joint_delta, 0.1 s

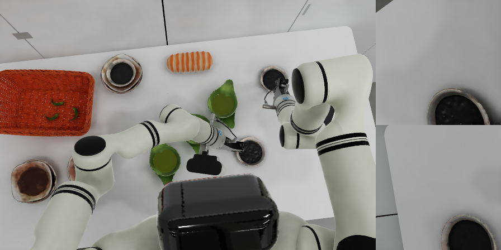R joints 88 96 -50 99 9 -50 -260, 394 -286 71, 59 -16 -79, -76 20 -61, 22. L joints -64 -127 -35 -43 -89 42 -28, 230 -149 21, -13 -52 -85, 22 82 -53, 18. Camera 98 12 1032, 21 -2 -98, -10 -99 0

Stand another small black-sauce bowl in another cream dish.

R500500500500500500500499 L482502536514445480514482
